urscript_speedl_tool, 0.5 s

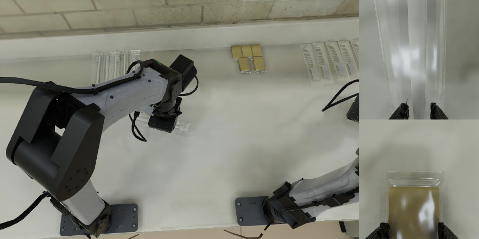R 517 659 294, 23 87 44, 88 0 -47, 34. L -51 661 265, -3 100 1, 28 0 96, 17. Camera 702, -2 92 39, 100 2 0

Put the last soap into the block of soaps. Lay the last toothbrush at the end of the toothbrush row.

speedl(in_tool([0.013, -0.122, -0.029, 0.09, 0.01, -0.15]), a=5) # right
rq_move(255) # right
speedl(in_tool([0.090, 0.016, -0.043, 0.00, 0.00, 0.33]), a=5) # left
rq_move(255) # left
